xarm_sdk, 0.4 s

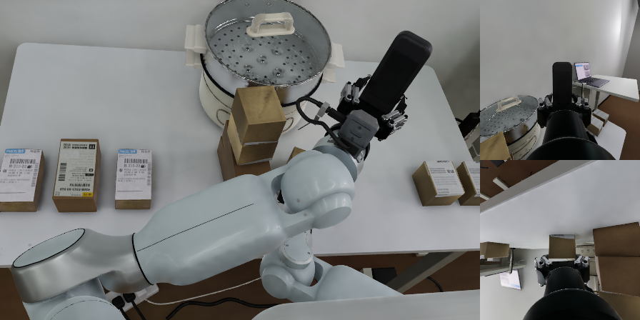R 516 -143 60, 88 -37 -28, 39 92 0, 82. L 505 -201 355, 75 -64 -17, -65 -76 0, 62. Camera 8 202 915, 52 -19 -83, -11 -98 16
right.set_servo_cartesian([516.5, -143.4, 60.5, -179.6, 73.8, 157.6])
right.set_gripper_position(839)
left.set_servo_cartesian([505.0, -201.3, 355.1, 179.1, -80.2, -39.5])
left.set_gripper_position(632)

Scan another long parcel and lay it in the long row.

right.set_servo_cartesian([515.7, -141.8, 47.0, -179.7, 73.8, 157.5])
right.set_gripper_position(849)
left.set_servo_cartesian([505.0, -201.3, 354.9, 179.2, -80.3, -39.6])
left.set_gripper_position(217)
